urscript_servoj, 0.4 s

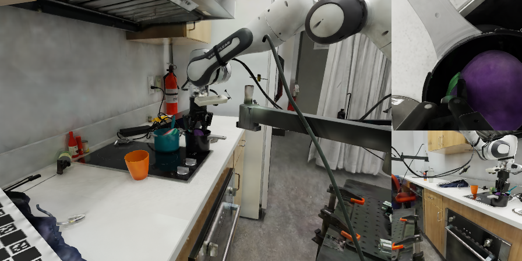R joints 10 43 -13 -80 10 123 15, 733 5 73, 1 1 -100, 34 94 1, 52. Camera 152 751 371, 60 -75 -28, -78 -62 0
servoj([0.1702, 0.7446, -0.2234, -1.4011, 0.1775, 2.1407, 0.2566])
rq_move(104)

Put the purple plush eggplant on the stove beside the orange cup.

servoj([0.1838, 0.6504, -0.2418, -1.3691, 0.1512, 2.0012, 0.2728])
rq_move(220)
